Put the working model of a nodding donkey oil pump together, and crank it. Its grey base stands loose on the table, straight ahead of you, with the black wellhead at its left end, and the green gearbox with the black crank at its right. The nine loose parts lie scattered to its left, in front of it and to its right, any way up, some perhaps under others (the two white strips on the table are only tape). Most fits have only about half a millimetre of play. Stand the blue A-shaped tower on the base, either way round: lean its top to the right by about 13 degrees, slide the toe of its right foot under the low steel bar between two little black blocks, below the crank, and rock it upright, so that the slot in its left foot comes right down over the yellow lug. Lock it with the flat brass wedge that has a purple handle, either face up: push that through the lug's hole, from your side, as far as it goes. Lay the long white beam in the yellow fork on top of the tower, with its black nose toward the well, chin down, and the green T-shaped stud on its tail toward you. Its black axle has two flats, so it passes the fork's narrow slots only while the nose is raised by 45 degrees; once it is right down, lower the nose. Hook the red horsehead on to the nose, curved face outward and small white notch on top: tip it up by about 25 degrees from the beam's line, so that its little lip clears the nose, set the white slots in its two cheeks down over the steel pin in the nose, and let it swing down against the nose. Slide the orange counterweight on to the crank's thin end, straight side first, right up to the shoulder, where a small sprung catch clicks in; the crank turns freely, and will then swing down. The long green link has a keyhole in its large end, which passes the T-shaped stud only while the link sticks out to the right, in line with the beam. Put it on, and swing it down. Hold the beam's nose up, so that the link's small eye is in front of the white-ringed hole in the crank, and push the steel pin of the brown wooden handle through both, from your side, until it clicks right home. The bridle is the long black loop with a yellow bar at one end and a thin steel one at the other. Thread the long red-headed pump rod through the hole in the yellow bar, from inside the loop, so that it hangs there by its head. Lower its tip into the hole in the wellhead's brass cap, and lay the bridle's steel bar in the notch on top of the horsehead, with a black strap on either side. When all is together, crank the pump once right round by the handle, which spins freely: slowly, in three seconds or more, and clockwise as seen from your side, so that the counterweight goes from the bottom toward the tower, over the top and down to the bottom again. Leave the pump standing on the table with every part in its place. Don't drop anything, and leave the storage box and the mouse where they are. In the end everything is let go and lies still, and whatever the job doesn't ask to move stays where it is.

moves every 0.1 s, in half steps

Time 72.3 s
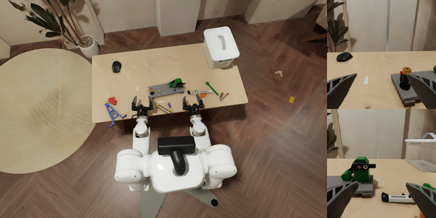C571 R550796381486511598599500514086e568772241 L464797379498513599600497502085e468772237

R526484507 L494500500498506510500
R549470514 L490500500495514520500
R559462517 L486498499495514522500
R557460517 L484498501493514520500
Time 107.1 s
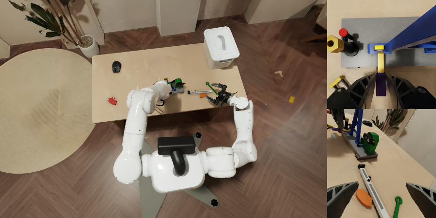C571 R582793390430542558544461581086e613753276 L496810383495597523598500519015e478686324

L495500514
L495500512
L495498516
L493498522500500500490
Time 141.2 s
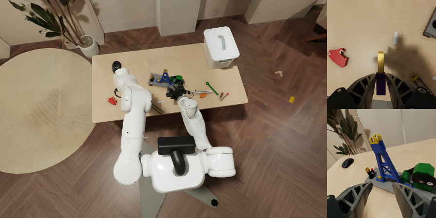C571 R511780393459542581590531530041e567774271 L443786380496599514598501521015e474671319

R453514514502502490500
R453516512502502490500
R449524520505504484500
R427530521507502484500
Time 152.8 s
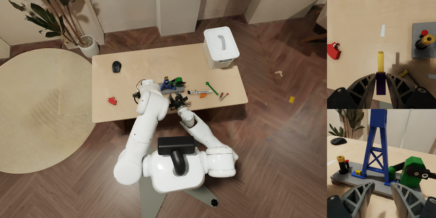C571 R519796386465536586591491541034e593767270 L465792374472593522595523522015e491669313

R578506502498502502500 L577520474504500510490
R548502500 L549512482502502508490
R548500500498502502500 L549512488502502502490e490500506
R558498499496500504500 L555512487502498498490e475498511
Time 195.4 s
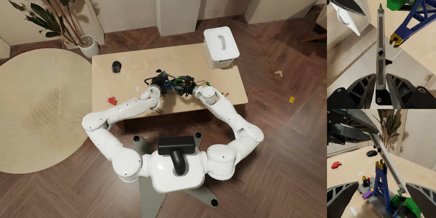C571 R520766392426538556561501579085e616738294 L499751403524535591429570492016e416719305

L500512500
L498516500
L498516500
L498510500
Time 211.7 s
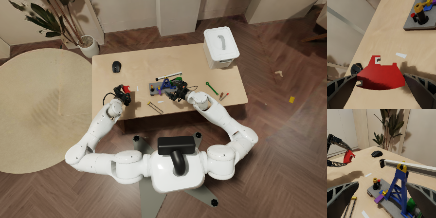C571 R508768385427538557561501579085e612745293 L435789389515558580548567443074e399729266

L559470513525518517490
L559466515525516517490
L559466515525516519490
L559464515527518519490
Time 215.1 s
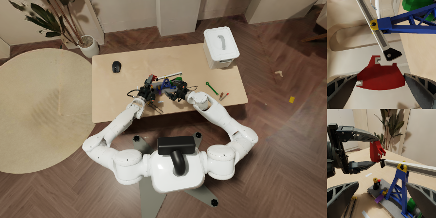C571 R508768384427538556561501579085e612745293 L481768401537507593485599499074e411743280

L506512500
L504514502
L506516500
L504514500
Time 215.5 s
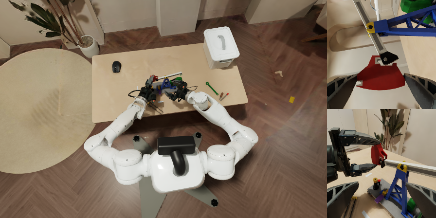C571 R508768384427538556561501579085e612745293 L483770401537507593485599499074e412745281

L500514500
L498516500
L500516498
L500516498501500488490
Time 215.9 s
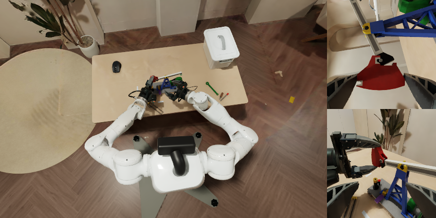C571 R508768384427538556561501579085e612745293 L483771401537506593485599499074e413745281

L500516500501500476490
L498514500501500484490
L498508500
L498504500
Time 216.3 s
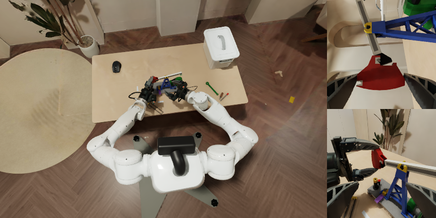C571 R508768384427538556561501579085e612745293 L483773401538501592496600500074e415748280

hold
hold
L498502500498500500514
L500502500498500500512
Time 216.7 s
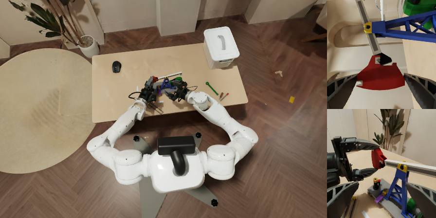C571 R508768384427538556561501579085e612745293 L483773401538502592496600500079e415748280

L500502500500498500510
hold
hold
hold
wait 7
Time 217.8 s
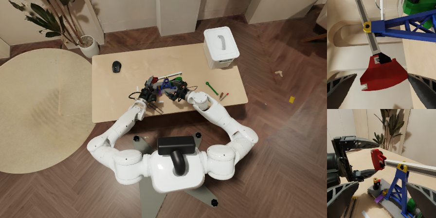C571 R508768384427538556561501579085e613744292 L482773401537501593496600500084e415748280

R526516501494506496500 L493500482
R552530500488510491500 L486500465
R566538501486512489500 L480502459
R542522502492508494500 L487500475
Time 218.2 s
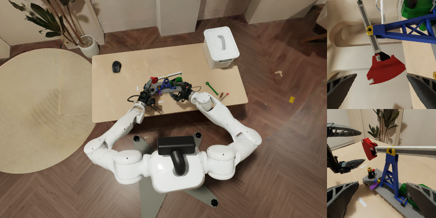C571 R518773385432546558566503575085e616742290 L481773395538501593496600500084e412746276

R540522502492508494500 L485500475
R554530501490510492500 L482498467
R566536501488512489500 L478502459
R540522500492508494500 L487502473
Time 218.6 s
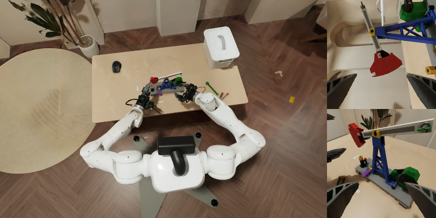C571 R528779385439553559571504570085e619740287 L478773389538501593496600500084e408744272

R542522502492508494496 L492502492
R556532501488510491500 L496500500
R568538503487512487500 L494500502
R542524502490508492500 L494500502
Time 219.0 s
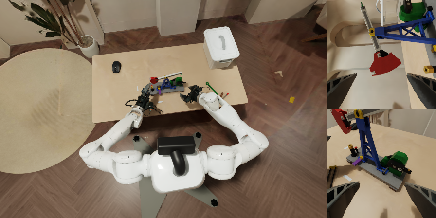C571 R538785385446562558575504566082e621738285 L478773388538501593496600500084e408743271

R542524502492508494500e503502488 L496500500
R558532503490512492500e505500486
R570538501486514489500
R544522502490508494500
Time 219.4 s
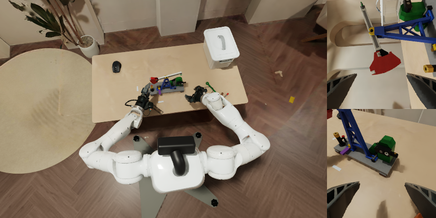C571 R548791385454569556580504560082e622737284 L477773388537501593496600500084e408743271

R544524504492508494500
R556532503490510492500
R570538501486514489500
R544524500490508494500
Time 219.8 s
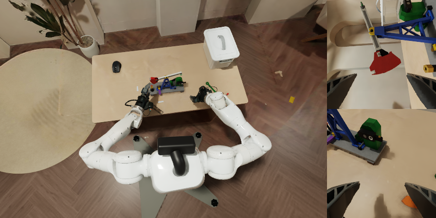C571 R558797385462575554584504554082e623736283 L477773388537501593496600500084e408743271

R542522502492508494500
R556530503490510492500
R564534503488512489500
R544524502490508494500
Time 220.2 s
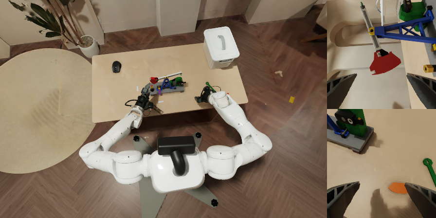C571 R568802385469580551587502549082e623735283 L477773388537501593496600500084e408743271

R534520502492508494500
R532520500494506494500
R528518499494506496500e504486508
R526516501494504498500e506482510
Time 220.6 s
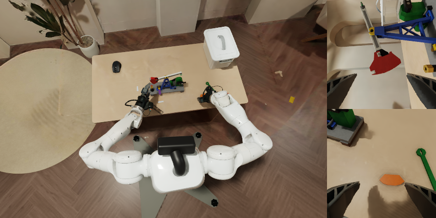C571 R574806385475584548589501545082e624734284 L477773388537501593496600500084e408743271

R524512503496504496500
R518510501
R514508501498502498500
R514510501496502498500
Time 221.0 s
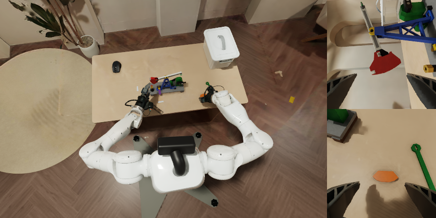C571 R578807385477586547590500543082e624733285 L477773388537501593496600500084e408743271

R514510501496504498500
R512508501
R506506500e504486508
R504504500e504486508
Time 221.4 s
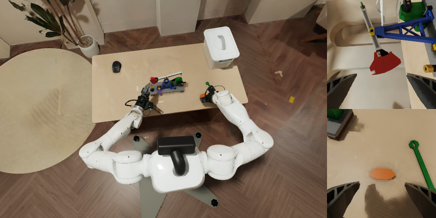C571 R580809385478586546591501542082e624732286 L477773388537501593496600500084e408743271

R506502500
hold
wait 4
R493524512498502500500
R489544522
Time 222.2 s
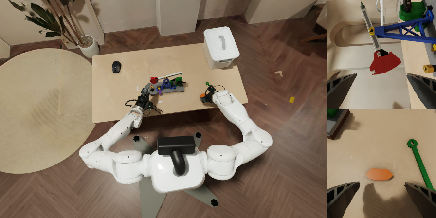C571 R580812386479587546591500541082e623733287 L477773388537501593496600500084e408743271

R485542519496502502500
R493532516
R493526516
R494518508
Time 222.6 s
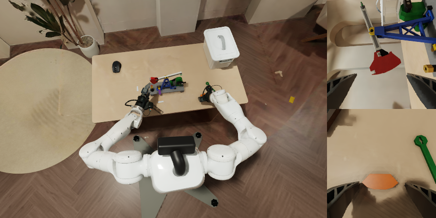C571 R578818389479587544592501540082e619737291 L477773388537501593496600500084e408743271

R496506504
hold
R496500502502498500460e502492504
R496500500500498500460e502492504
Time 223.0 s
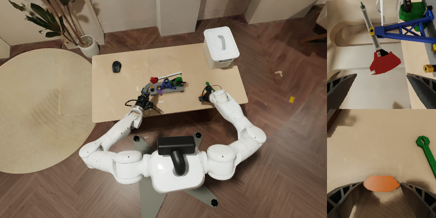C571 R578819390479587545591501540063e619737291 L477773388537501593496600500084e408743271

R502500498500500500460
R500498502500500500460
R498500500500500500460
R498498502500500500460
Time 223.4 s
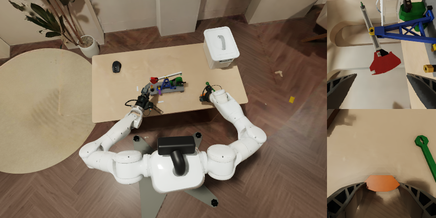C571 R578819390479587544592501540057e619736292 L477773388537501593496600500084e408743271

hold
hold
R498488500
R498476500
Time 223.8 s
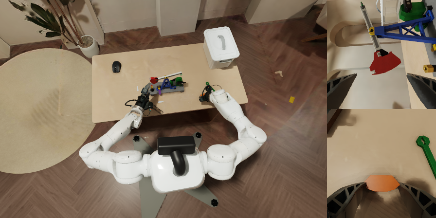C571 R578818390479587544591502540057e619736292 L477773388537501593496600500084e408743271

R502466502
R504464504
R504476502
R502490502
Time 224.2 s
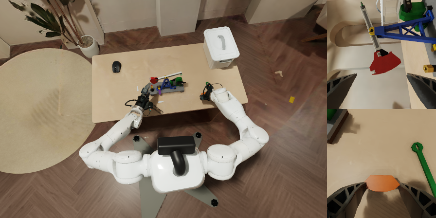C571 R578813390479587544591502540057e620734291 L477773388537501593496600500084e408743271

hold
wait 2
R495492512512490495490
R487484525522482491490
R481484525527478489490
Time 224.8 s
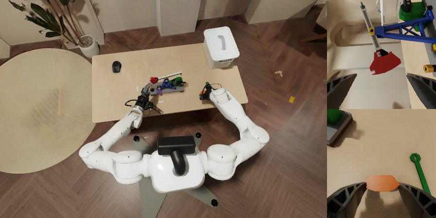C571 R576810393479583552588493548057e621734291 L477773388537501593496600500084e408743271

R481484525527478487490
R483486523527478487490
R481486525527478489490
R483486523527480487490
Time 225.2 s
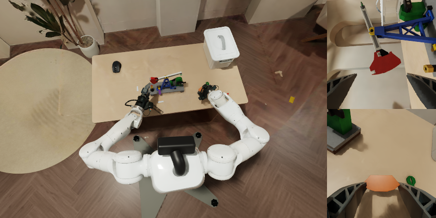C571 R572806399476573565578474557057e621733291 L477773388537501593496600500084e408743271

R481486523527482487490
R477486521527482487490
R475488521529482485490
R475488519529484483490
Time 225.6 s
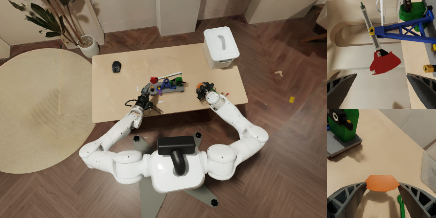C571 R568803404475560576566454559057e620734291 L477773388537501593496600500084e408743271

R473490513527486483490
R474490507527488483490
R472492503527490481490
R472496499527488479490
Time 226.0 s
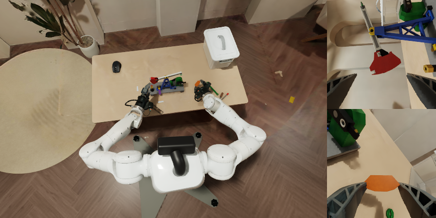C571 R564799407476546585554433551057e619736292 L477773388537501593496600500084e408743271

R472498497527486479490
R480502495525486481490
R484504495523484481490
R488506497523482481490
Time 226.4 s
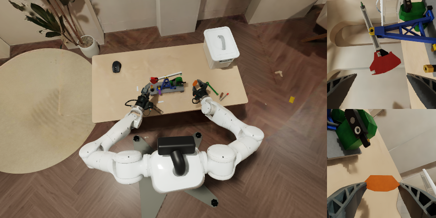C571 R560798407472534590540419543057e618738292 L477773388537501593496600500084e408743271

R488504499525482481490
R490504502525482481490
R490504502523480483490
R492504504523480483490
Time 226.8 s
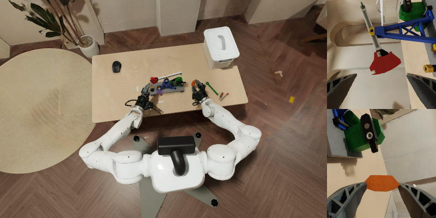C571 R557798407462520590522407530057e616739294 L477773388537501593496600500084e408743271

R494502506525480483490
R492502506525478485490
R494504508523478483490
R494504510523478483490
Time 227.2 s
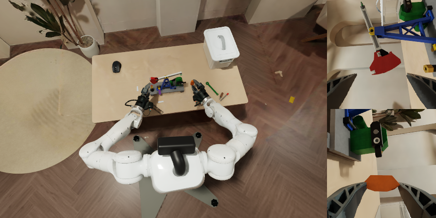C571 R555797408450510586509402517057e613741296 L477773388537501593496600500084e408743271

R492502510525478485490e469520519
R488504507516488491490e473518513
R490504508506496496490
R484504503504496496490
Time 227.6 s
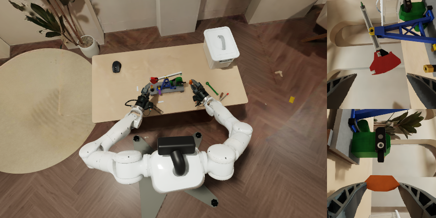C571 R552797409442504581500400505057e608744299 L477773388537501593496600500084e408743271

R486502503
R484502503502498498490
R484500503504496498490
R484500503
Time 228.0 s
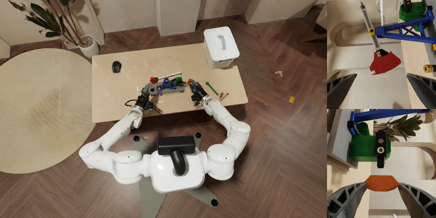C571 R549797410440502580499400502057e606745301 L477773388537501593496600500084e408743271

R492502502
hold
hold
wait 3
R496500496502498498490
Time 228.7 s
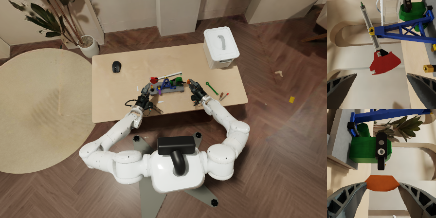C571 R548798410440502580499400502057e605745301 L477773388537501593496600500084e408743271

R494500494502496500490
R496500496
hold
R492500498
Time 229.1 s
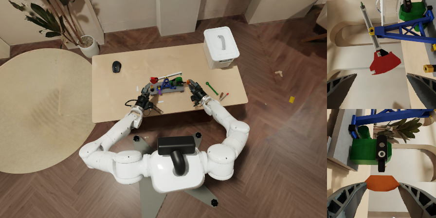C571 R547798409439502579499400501057e605745301 L477773388537501593496600500084e408743271

R484500497
R478500495
R478500495
R486502495
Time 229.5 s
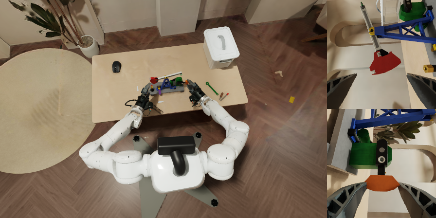C571 R544798409439502579499400501057e604745301 L477773388537501593496600500084e408743271

R484500497
R486502497
R484500495
R480498495
